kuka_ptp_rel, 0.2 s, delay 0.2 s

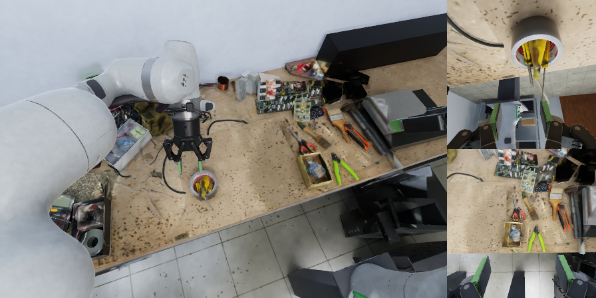R joints 23 -70 -26 -159 -31 119 15, 350 -380 392, 49 1 -87, 3 -100 0, 87. L joints 5 42 -37 -84 14 81 -21, 481 101 156, -59 17 -79, -25 -97 -2, 55. Camera 214 77 775, 43 -13 -89, -30 -96 0

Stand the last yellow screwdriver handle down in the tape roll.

R: GRIP(87.2)
L: PTP_REL {A1 -0.02, A2 -0.05, A3 -0.02, A4 0.07, A5 0.05, A6 0.00, A7 0.17}
L: GRIP(87.6)
